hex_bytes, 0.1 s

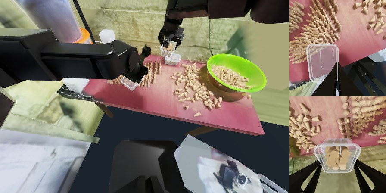R 139 308 519, 7 98 19, -92 -1 39, 77. L -29 328 285, 18 95 25, 79 1 -61, 1. Base. Camera 465, 0 86 51, 100 0 0

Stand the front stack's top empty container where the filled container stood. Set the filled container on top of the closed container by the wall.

7727C87E283F79575243B7DD89F82A8068007F9FFF800800805
